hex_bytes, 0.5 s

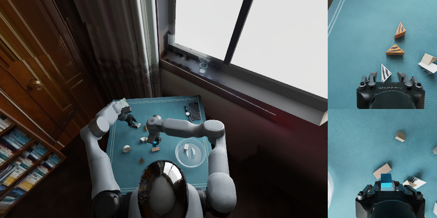R -98 1279 531, -7 100 1, -94 -7 34, 29. L -249 1309 709, 38 92 11, 25 2 -97, 55. Camera 1357, -2 84 55, 100 2 0

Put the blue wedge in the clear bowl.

81D4DB6608277D7A14E3E75998A6556EE750C12545
